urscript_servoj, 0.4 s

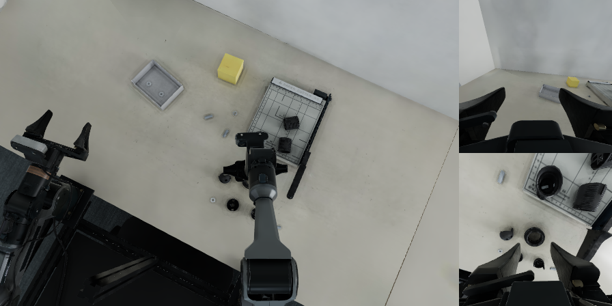R joints 27 100 -64 1 56 -2, 287 -154 89, 1 0 -100, 45 -89 0, 54. L joints 6 -1 1 3 13 -5, 183 320 206, 98 12 -15, 13 -99 2, 99. Camera 130 -156 1101, 17 8 -98, 43 -90 0
servoj([0.4694, 1.7397, -1.1118, 0.0236, 0.9827, -0.0292]) # right
rq_move(117) # right
servoj([0.0977, -0.0205, 0.0203, 0.0609, 0.2291, -0.0951]) # left
rq_move(0) # left

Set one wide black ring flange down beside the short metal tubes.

servoj([0.4678, 1.7702, -1.0181, 0.0353, 0.8455, -0.0476]) # right
rq_move(119) # right
